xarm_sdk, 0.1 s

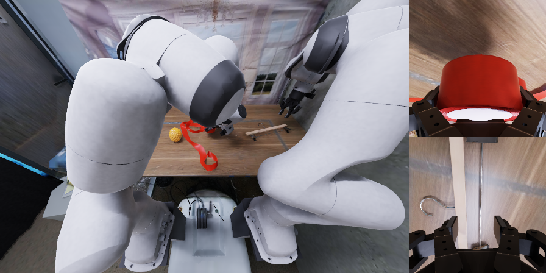R 535 -539 162, -15 22 -96, -97 -22 10, 42. L 535 -35 68, 50 44 -74, -67 75 -1, 76. Camera -86 14 636, 68 -1 -73, -4 -100 -2
right.set_servo_cartesian([534.7, -538.7, 161.9, 174.3, 14.1, -78.4])
right.set_gripper_position(418)
left.set_servo_cartesian([534.9, -35.4, 68.0, -179.4, 41.9, -137.8])
left.set_gripper_position(760)

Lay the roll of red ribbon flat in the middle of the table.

right.set_servo_cartesian([534.7, -538.8, 162.0, 174.3, 14.1, -78.4])
right.set_gripper_position(416)
left.set_servo_cartesian([539.0, -42.5, 44.9, -180.0, 43.8, -140.1])
left.set_gripper_position(360)
